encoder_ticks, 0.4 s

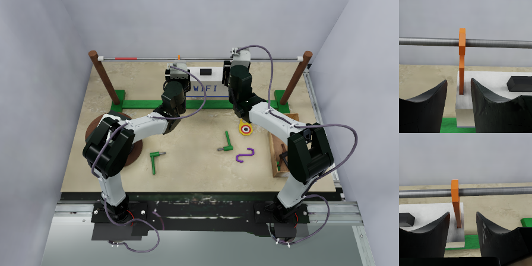R joints 30 99 71 19 31 4, 496 -124 245, 99 -3 -14, -3 -100 0, 40. L joints -35 105 64 47 -36 4, 489 86 240, 100 1 7, 2 -100 -1, 37. Camera -171 11 957, 48 -1 -88, 0 -100 1
2389,3175,2860,2264,2401,2093,40,1650,3239,2773,2580,1643,2092,37

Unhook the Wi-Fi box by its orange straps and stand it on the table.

2387,3187,2853,2292,2383,2087,40,1653,3260,2778,2595,1652,2086,37
